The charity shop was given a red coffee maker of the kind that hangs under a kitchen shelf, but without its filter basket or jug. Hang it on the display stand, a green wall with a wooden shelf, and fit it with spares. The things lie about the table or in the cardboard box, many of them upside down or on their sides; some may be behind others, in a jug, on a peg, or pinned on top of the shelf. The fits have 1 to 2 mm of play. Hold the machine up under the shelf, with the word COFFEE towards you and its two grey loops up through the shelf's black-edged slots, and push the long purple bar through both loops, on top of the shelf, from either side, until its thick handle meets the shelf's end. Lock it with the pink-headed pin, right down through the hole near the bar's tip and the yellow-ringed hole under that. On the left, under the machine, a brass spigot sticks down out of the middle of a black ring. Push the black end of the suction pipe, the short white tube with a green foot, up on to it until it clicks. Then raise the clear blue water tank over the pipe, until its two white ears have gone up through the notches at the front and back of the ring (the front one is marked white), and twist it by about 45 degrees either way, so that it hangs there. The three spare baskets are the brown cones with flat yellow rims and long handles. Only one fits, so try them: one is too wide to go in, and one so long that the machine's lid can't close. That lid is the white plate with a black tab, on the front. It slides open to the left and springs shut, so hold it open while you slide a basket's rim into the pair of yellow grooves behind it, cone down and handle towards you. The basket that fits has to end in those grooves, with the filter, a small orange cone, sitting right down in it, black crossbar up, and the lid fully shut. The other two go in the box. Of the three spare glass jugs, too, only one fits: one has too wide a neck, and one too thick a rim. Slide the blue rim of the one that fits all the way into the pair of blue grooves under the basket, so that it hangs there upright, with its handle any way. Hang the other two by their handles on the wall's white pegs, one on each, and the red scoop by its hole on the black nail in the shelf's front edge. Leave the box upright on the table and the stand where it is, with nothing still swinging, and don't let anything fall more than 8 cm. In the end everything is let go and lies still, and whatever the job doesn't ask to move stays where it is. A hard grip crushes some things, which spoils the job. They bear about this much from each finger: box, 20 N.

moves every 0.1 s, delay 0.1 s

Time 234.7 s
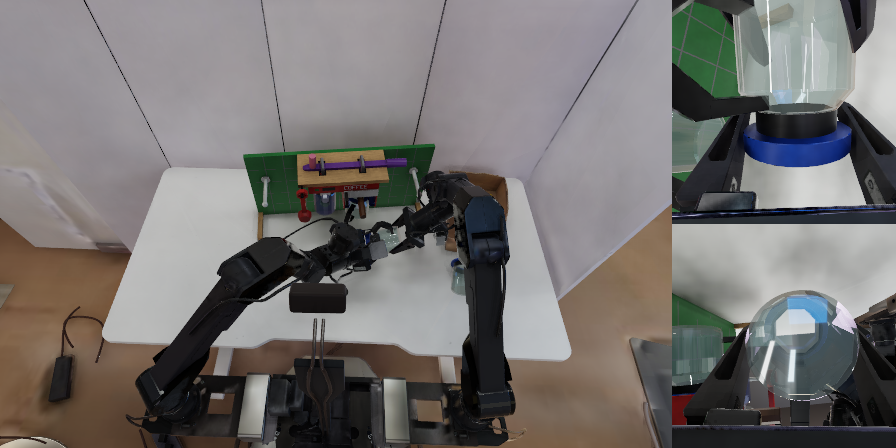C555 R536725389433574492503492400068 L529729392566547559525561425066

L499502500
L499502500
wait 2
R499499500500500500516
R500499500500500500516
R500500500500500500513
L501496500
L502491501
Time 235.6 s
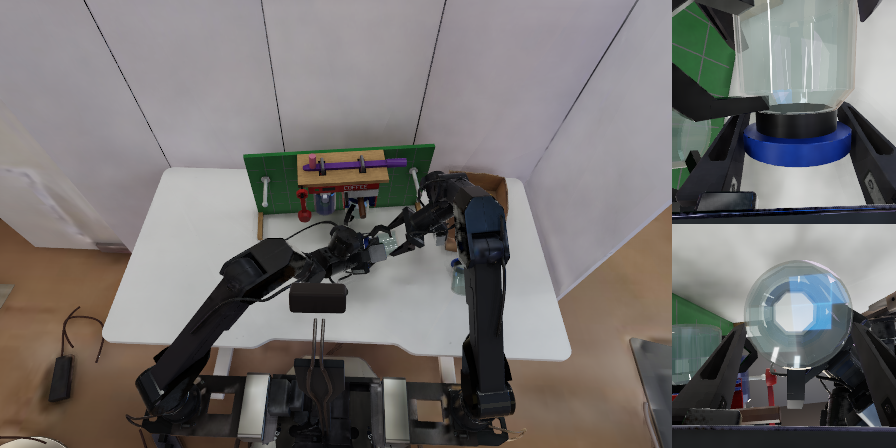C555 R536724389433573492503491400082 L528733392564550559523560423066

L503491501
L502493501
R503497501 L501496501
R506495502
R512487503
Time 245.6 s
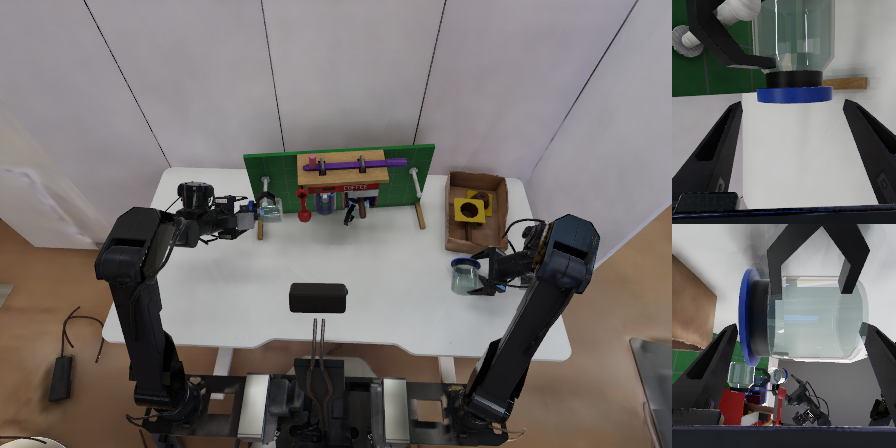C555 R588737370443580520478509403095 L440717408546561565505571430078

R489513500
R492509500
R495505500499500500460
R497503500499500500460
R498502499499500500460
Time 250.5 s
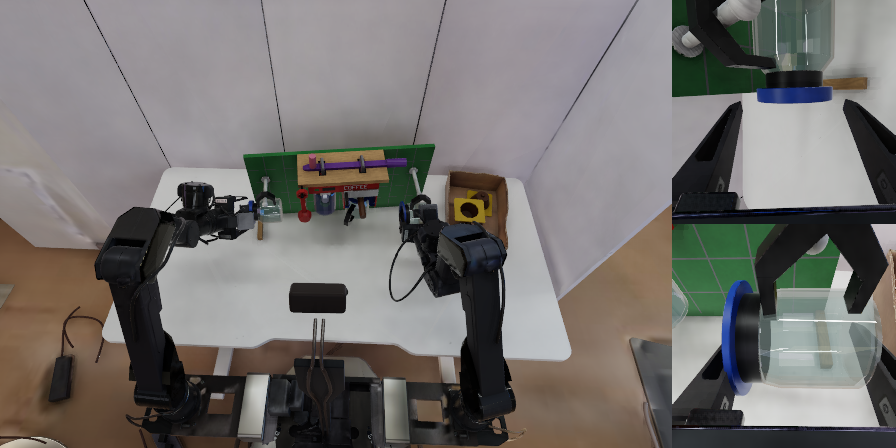C555 R556721411492527596600500508080 L440717408546561565505571430078

hold
hold
hold
hold
hold
hold
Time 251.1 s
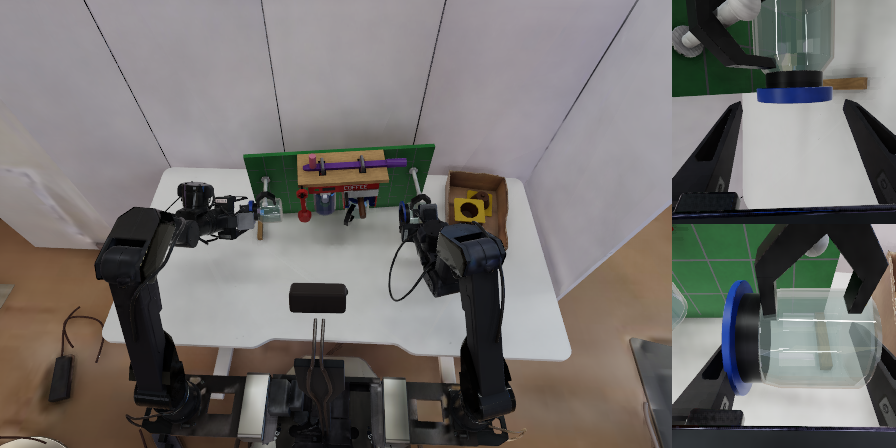C555 R556720411493526596600499508080 L440717408546561565505571430078

R501498503
R501496506500499501490
R500496512
R501496517
R500496520
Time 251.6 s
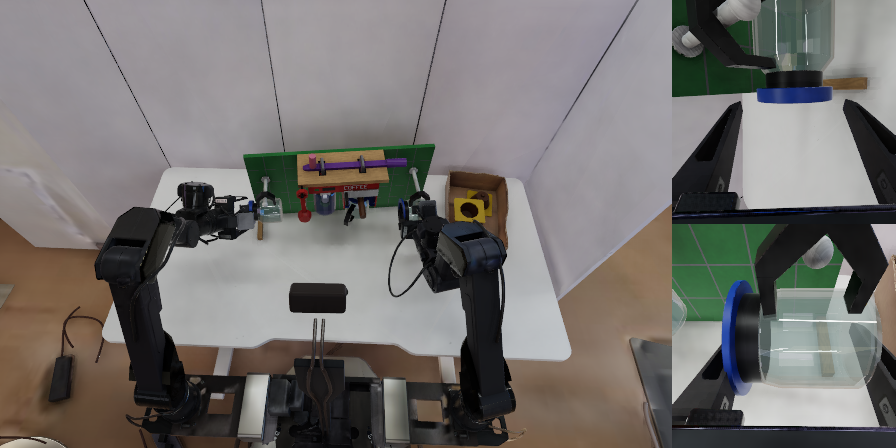C555 R555720414492526596600500509080 L440717408546561565505571430078

R500500520
R500501519
R500502517
R500505511
R501509505
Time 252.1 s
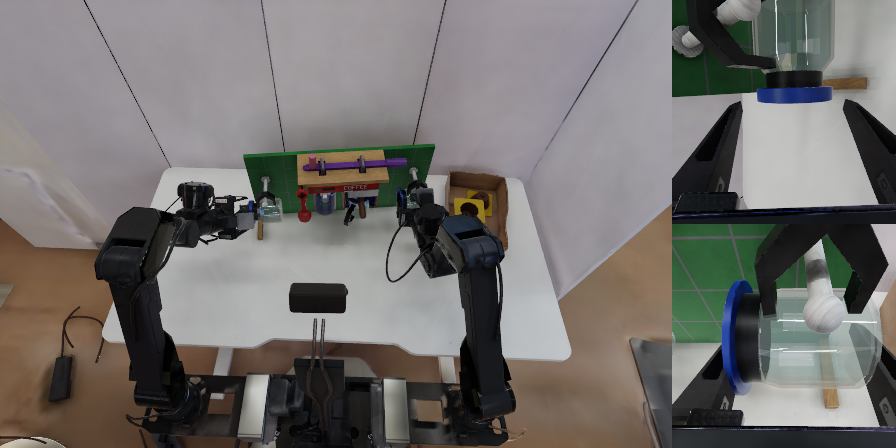C555 R555720423492526596600500508080 L440717408546561565505571430078

R502510500
R502509499
R502505499
R502504499
R502502499
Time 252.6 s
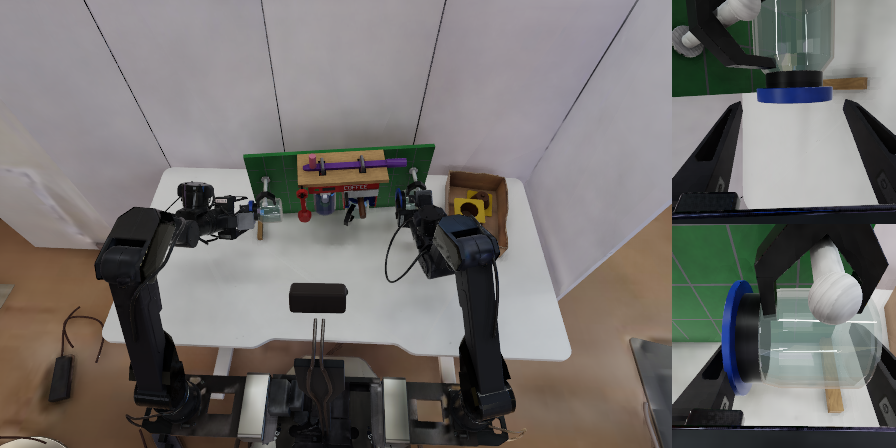C555 R555722424492525596600500508080 L440717408546561565505571430078

R502502498
R502502498
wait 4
R500500500500500500517
R500500500500500500517
R500500500500500500514
hold
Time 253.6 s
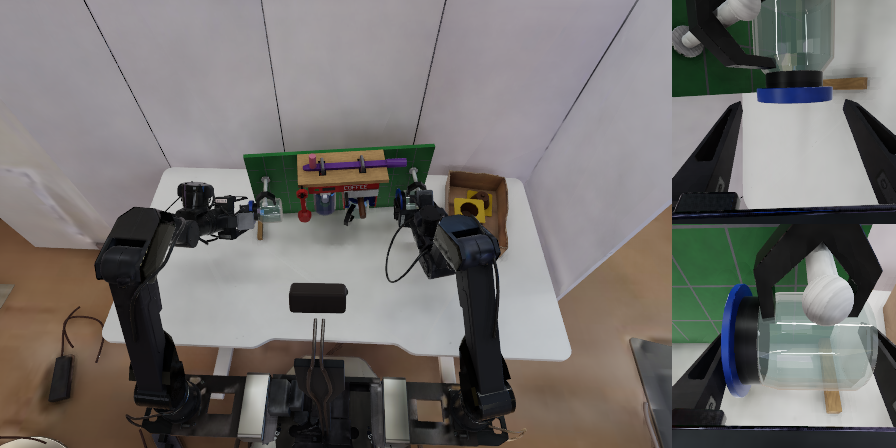C555 R555722424492524597600500508094 L440717408546561565505571430078

R500502500
R500502500
hold
R500499495
R500497491
R500494481
R501492473
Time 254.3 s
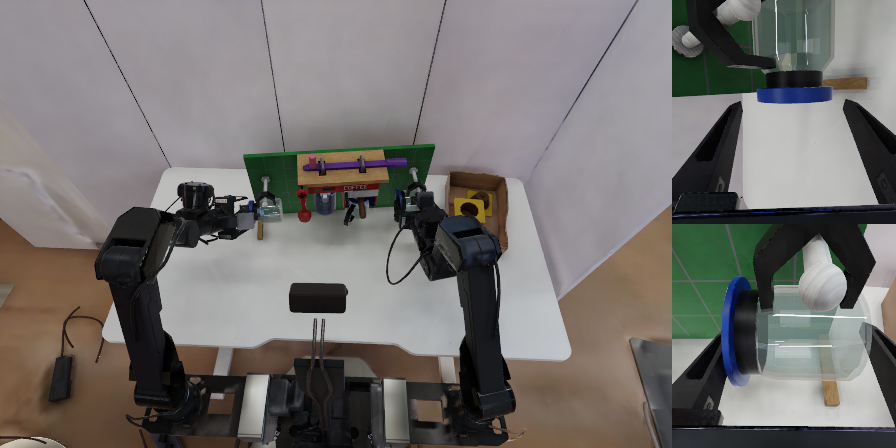C555 R556722421492525596600500508095 L440717408546561565505571430078

R502491465499500500500
R503490461
R501491471
R500495482
R499498492
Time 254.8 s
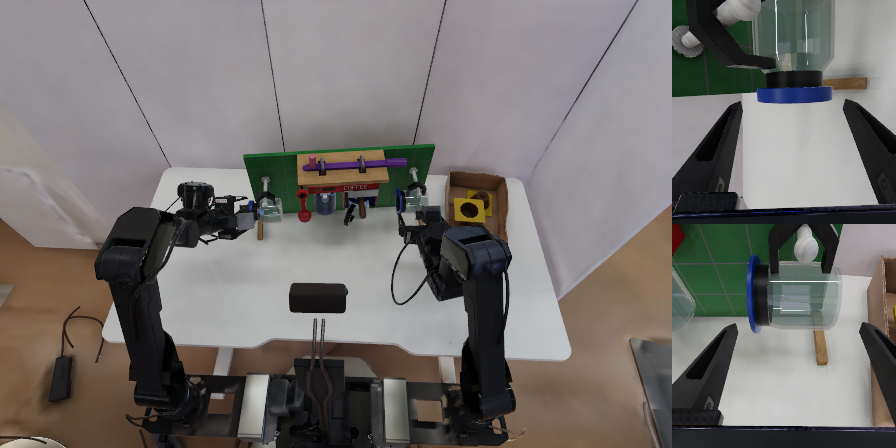C555 R557717407492525596600500509095 L440717408546561565505571430078

R500501497
hold
hold
hold
hold
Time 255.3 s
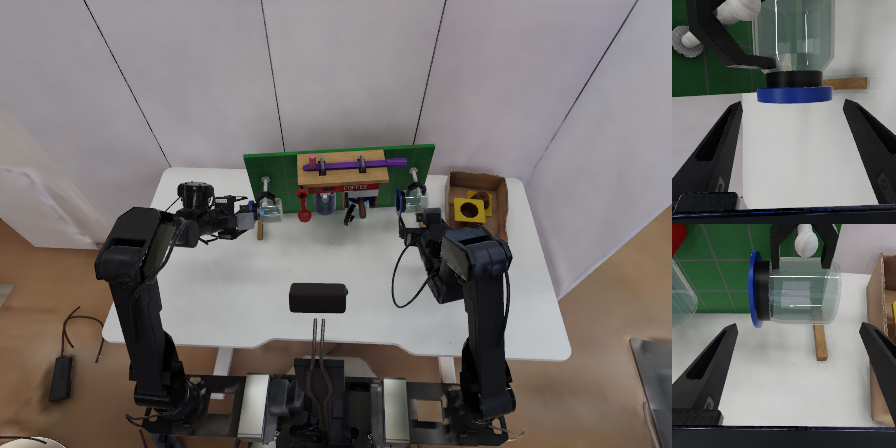C555 R557717406492526596600500509095 L440717408546561565505571430078

hold
hold
hold
hold
hold
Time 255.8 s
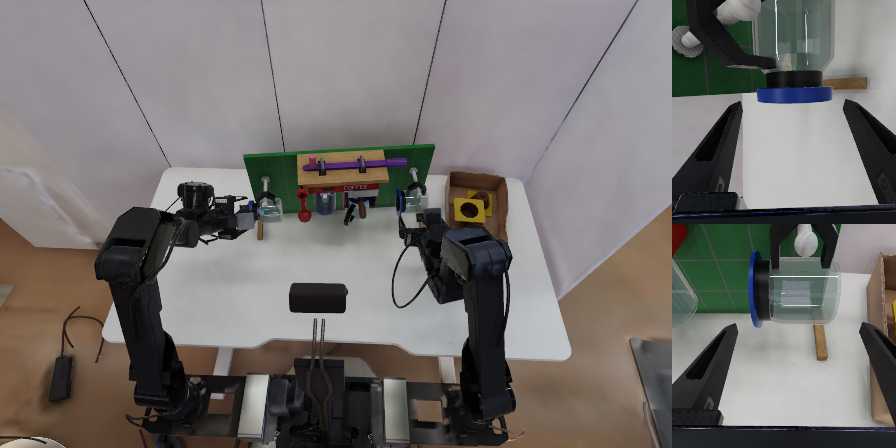C555 R557717406492526596600500509095 L440717408546561565505571430078

hold
hold
hold
hold
hold
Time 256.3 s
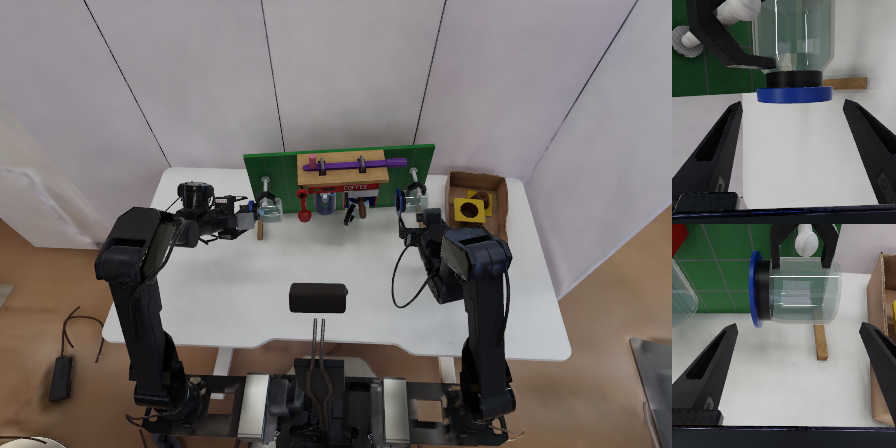C555 R557717406492526596600500509095 L440717408546561565505571430078

done
